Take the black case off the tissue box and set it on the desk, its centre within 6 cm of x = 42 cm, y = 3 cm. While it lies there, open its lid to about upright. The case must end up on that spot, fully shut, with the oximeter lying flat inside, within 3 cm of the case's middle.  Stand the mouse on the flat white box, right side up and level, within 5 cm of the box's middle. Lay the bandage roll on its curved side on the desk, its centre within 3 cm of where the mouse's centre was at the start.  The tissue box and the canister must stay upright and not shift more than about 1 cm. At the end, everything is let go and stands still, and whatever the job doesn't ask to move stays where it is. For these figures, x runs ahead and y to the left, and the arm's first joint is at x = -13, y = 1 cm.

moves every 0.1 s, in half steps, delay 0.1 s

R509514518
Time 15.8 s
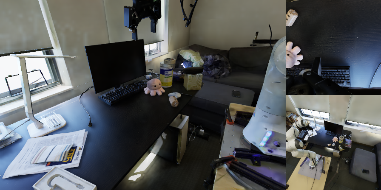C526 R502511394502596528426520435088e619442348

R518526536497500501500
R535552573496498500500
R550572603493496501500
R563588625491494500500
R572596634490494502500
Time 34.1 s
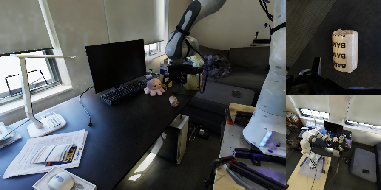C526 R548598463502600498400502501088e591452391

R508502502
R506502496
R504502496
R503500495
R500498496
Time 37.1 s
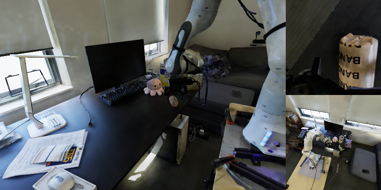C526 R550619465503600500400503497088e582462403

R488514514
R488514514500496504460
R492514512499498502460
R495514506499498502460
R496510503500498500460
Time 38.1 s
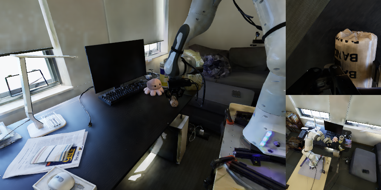C526 R548622467502600499400502495040e581465406

R501496498500500500460
R501496498
R501496498
R501496498
R501496498
R501496498
R501496498
R501496498
R501496498
R502498496
R502498496
R502498496
R502498496
R502498496
R502500496
R502500496
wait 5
R500480500
R500458500500496500490
R505426521500478500490
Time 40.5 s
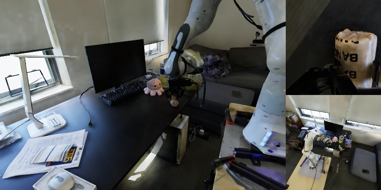C526 R548620467501600500400501495040e583463405

R513402538498460499490
R530414584499448497490
R545434625499444497490
R548476642499446497490
R543512642499448497490
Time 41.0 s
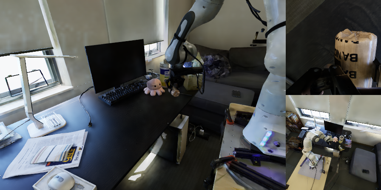C526 R552604480500600501405500468040e589459404

R527556607498462495490
R510590574498476495490
R496600545498486495490
R489594530499492497490
R490576529501494498490
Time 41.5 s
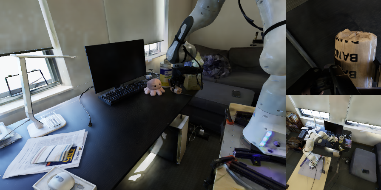C526 R556613491501600499411500454040e590466412

R495560529
R499540529
R499528529
R500520527
R499516524
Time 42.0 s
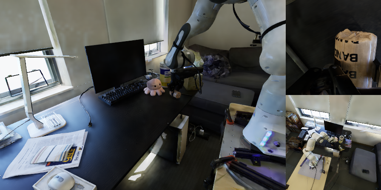C526 R555619491501600499412500453040e588470417

R500518522503498499530
R500518522503498499530
R501518521503498499530
R502514514503500499523
R498510508501500498514
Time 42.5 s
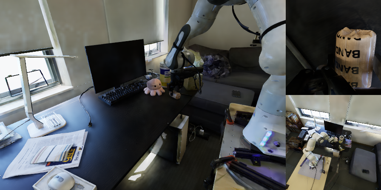C526 R556621494501600500413501451067e588472418

R497504501500502500505
hold
R499496497
R501494498
R502496496
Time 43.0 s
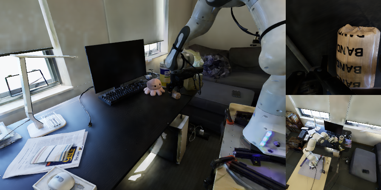C526 R555621494501600500412501452070e588473419

R502496496
R502496496
R502496496
R502496496
R502496496
R502496496
R502496496
R502496496
R502496496
R502496496
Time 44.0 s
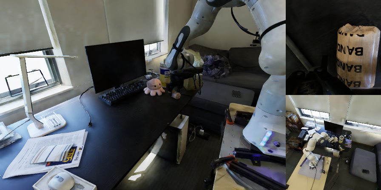C526 R555621495501600500412501452070e588473419

R503498495
R503500495
R503500495
hold
hold
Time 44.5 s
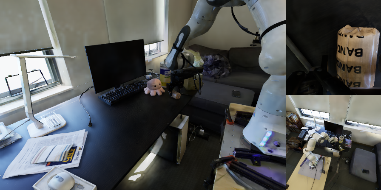C526 R556621494501600500412501452070e589472418

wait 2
R499476502
R500452500
R500406500500490500500
R502366496498480499500
R503332495499464497500
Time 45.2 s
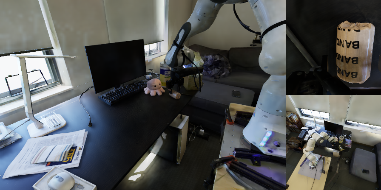C526 R554609495501600500414501448070e592466412

R506314492499452497500
R516308495501442498500
R523312498500436500500
R555336525498428499500
R580360551498422499500
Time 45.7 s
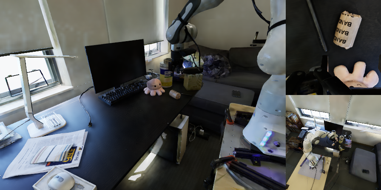C526 R557576496501600501435501424070e599454401

R607408586498424499507
R621450611498428499507
R628488626498432499510
R628512635498436499500
R625526640498438499508
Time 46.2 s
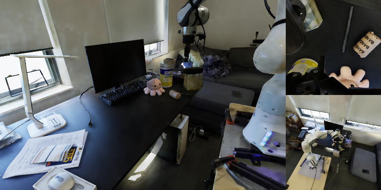C526 R581562511501600502472502404081e607453401

R623528644498438499500
R608526634498444499505
R593522624498450499500
R566520602498460499500
R545518585498468499500
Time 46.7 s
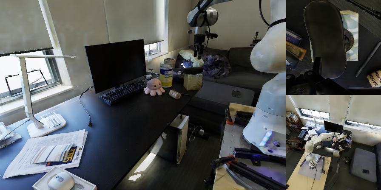C526 R604564530500600502503502400087e613461413

R521516562498478499500
R505514545498486499500
R496512531498490499500
R493510523498492499500
R494510521498494499500
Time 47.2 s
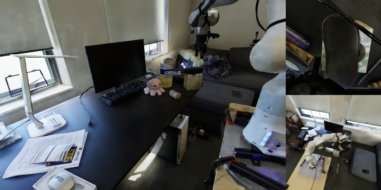C526 R607565535500600501510501400087e614466419

R494510521498494499500
R497510521
R496508516
R496502512
R497498505
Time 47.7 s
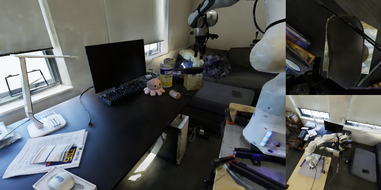C526 R606567537500600500512500401087e614468421

R500494500
R501494498
R502496496
R503498495
R503500495
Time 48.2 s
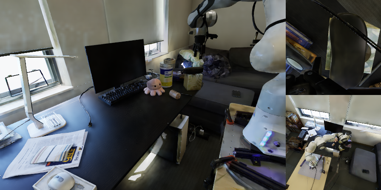C526 R606566538500600500513500401087e614469422

R503500495
R503500495
R503500495
R503500495
R493516492
R485532490
R471558490
R461578494
R462590499
R469596505504504500500
R482588509506504501500
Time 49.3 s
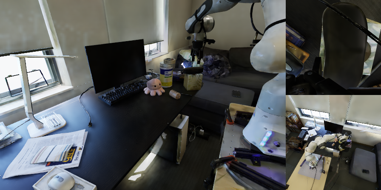C526 R601578534500600499515499401087e612471423

R490578511506504501500
R496564512506504501500
R496552512504504500500
R496532512504506500500
R496518513504506500500
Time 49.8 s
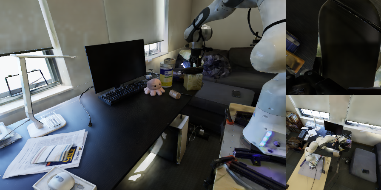C526 R600589534500600499515499401087e612474426

R496510513506506501500
R495506515506504501500
R496506513506504501500
R496506513504504500500
R496508509504504500460
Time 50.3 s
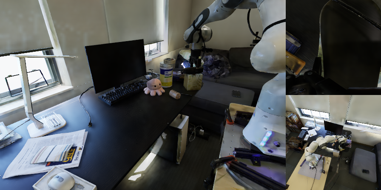C526 R600590535500600500514500401087e612475426

R495508506502504501460
R496506503502502501460
R497502501500500500460
R498500499500500500460
R498500499500500500460
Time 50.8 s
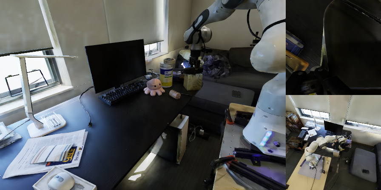C526 R600591536501600501513501401068e611475427

R498500499500500500460
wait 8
R500476500
R500454500499502502490
R483418480499510502490
R466386461500516500490
R433398418497520501490
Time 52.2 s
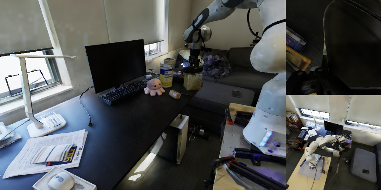C526 R597585536500600503509503400068e610472424

R406422380496522500490
R388454348496522500490
R380474336496524498490
R384486338498524499490
R390490343500524500490
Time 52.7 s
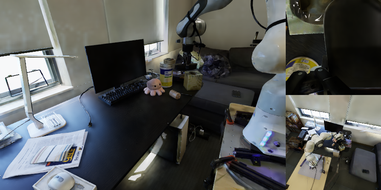C526 R574578515500600501496501400068e605461412

R397494348500524500490
R399498352502524501490
R399502356503526499490
R399508361503526499490
R397514364503526499490
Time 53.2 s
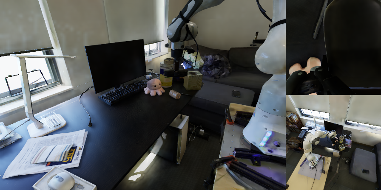C526 R550582488500600500481500402068e599454400

R400518368503524499490
R402524373503524499490
R402528378503524499490
R402530382503524499490
R398534385503524499490
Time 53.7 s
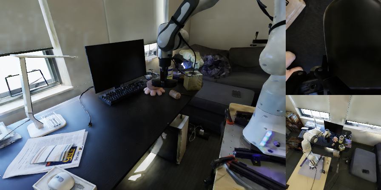C526 R527589462500600500467500406068e592453394

R395538388501524498490
R392544389501524498490
R390550394501524498490
R390554398501524498490
R404560419501522498490
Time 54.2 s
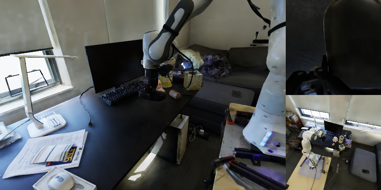C526 R506598437501600500454501411068e583456392

R414568440501520498490
R442580473501520498490
R463592502503518499490
R482590522503516499490
R492586530504514497490
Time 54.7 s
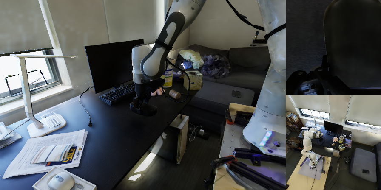C526 R496612425500600499445500417068e572463393

R494566530504510497490
R490550529504506497490
R489526526
R492510525
R494500526
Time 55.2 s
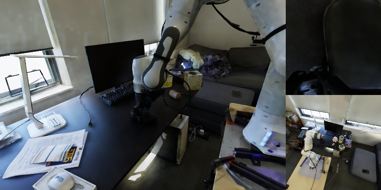C526 R496622425500600499442499419068e567469397

R495496524
R497496525
R497496523
R499498520504500497520
R501500512502500496520
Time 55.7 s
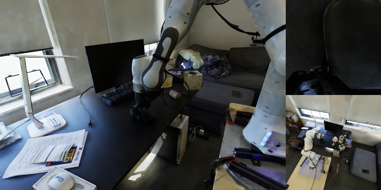C526 R495622428500600501441501419068e566470397

R503502504499500497520
R504502500499500497513
R504502497
R504502497
hold
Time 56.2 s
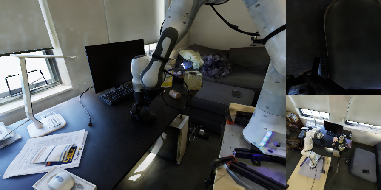C526 R495622429501600501441501419088e566470397

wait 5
R500486500
R500474500
R500474500
R502476496
R504480496
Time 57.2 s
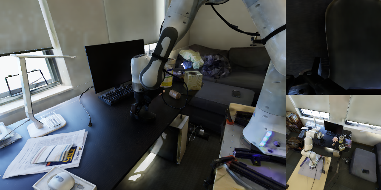C526 R494621429501600501441502419088e566470397

R505484494
R505484494
R505486494
R505486494
R507490495
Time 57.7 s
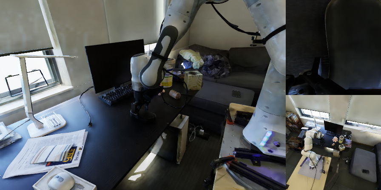C526 R494619429501600501442502419088e566469396

R507494495
R509498495
R506500496
hold
hold
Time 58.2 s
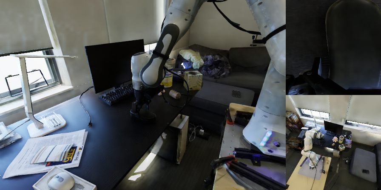C526 R495619428502600501441502419088e567468396

R496500500
R496500500
R496500500
R496500503
R496502503
R496502503
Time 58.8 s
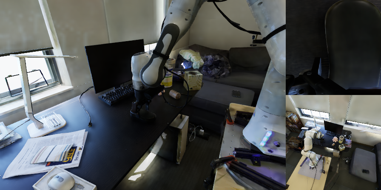C526 R495619428502600501441502419088e568468396

R496502503
R496502503500498500460
R496502503500498500460
R496502503500498500460
R496502503500500500460
R496502503500500500460
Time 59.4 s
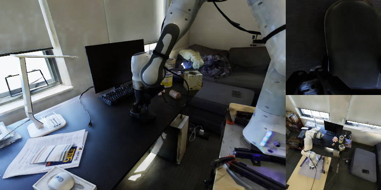C526 R495618428502600501441501419068e568468396

R496502503500500500460
R496502503500500500460
R496502503
hold
hold
hold
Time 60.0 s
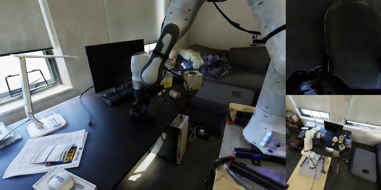C526 R495618429501600501441501419068e569468397

R500498500493500505490
R502494501483500512490
R503488504472500520490
R506484505464500527490
R510484507460500531490
R512484504456500534490
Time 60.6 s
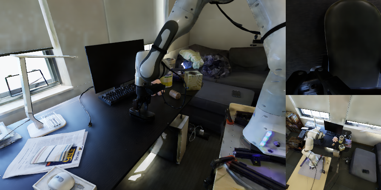C526 R494616430489598484442481421068e576469406

R512484499454498535490
R512484495452498534490
R507484495449498535490
R500484496449498535490
R495486497452498534490
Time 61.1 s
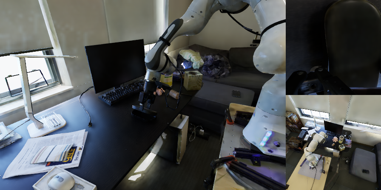C526 R498613432469585457450447432068e593475422

R492488498455498533490
R490490497459498529490
R488490496463498526490
R487492494475498519490
R487494491486498511490
